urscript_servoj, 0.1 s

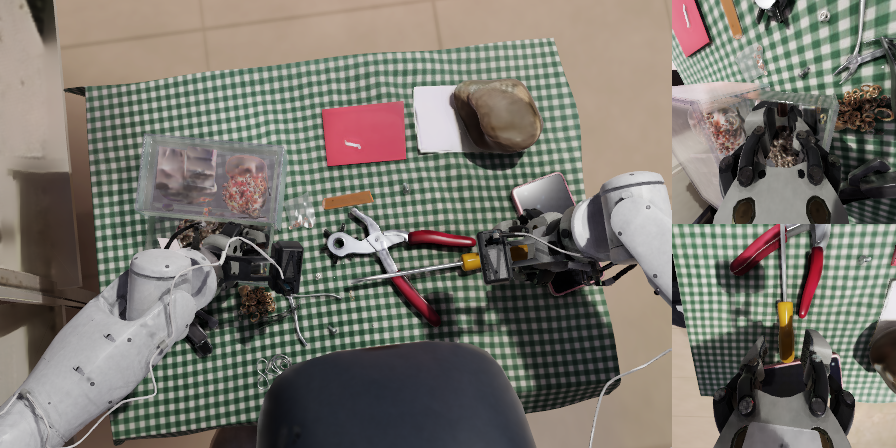R joints -72 -23 53 -104 -59 -57 29, 300 -248 59, -1 50 -86, 100 1 0, 49. L joints 62 -49 -33 -99 100 -38 -24, 368 110 20, 31 -43 -85, -88 21 -42, 13. Camera 184 11 1301, 15 -2 -99, -14 -99 0
servoj([-1.2550, -0.4088, 0.9297, -1.8066, -1.0302, -0.9956, 0.5115]) # right
rq_move(151) # right
servoj([1.0783, -0.8478, -0.5738, -1.7352, 1.7427, -0.6695, -0.4148]) # left
rq_move(227) # left

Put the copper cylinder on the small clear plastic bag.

rq_move(149) # right
servoj([1.0893, -0.7959, -0.6057, -1.8182, 1.6883, -0.6939, -0.4574]) # left
rq_move(255) # left
